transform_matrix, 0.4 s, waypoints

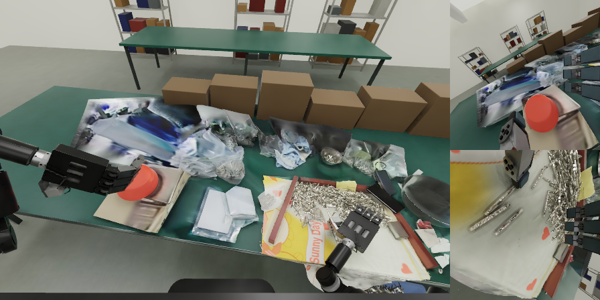R 428 -553 27, 7 -16 -98, -4 99 -16, 114, tips -114 -42 143, -163 -175 128, -136 -195 128, -109 -214 123. L 478 410 385, 90 30 -33, 31 -95 -2, 114, tips -112 41 144, -161 174 130, -136 197 129, -109 215 122. Base. Camera 42 0 884, 72 -1 -70, 0 -100 1
right matrix: -0.996 -0.042 0.074 0.428 -0.054 0.986 -0.159 -0.553 -0.066 -0.162 -0.985 0.027; gripper: 0.114; thumb: -0.114 -0.042 0.143; index: -0.163 -0.175 0.128; middle: -0.136 -0.195 0.128; ring: -0.109 -0.214 0.123
left matrix: 0.323 0.307 0.895 0.478 0.086 -0.952 0.295 0.410 0.943 -0.018 -0.334 0.385; gripper: 0.114; thumb: -0.112 0.041 0.144; index: -0.161 0.174 0.130; middle: -0.136 0.197 0.129; ring: -0.109 0.215 0.122
base: 0.000 0.000 0.000

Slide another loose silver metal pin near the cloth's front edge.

right matrix: -0.997 -0.043 0.072 0.423 -0.054 0.986 -0.159 -0.553 -0.064 -0.162 -0.985 0.027; thumb: -0.113 -0.042 0.143; index: -0.163 -0.175 0.127
left matrix: 0.321 0.309 0.896 0.478 0.086 -0.951 0.297 0.410 0.943 -0.018 -0.331 0.385; index: -0.160 0.174 0.130
base: 0.000 0.000 0.001
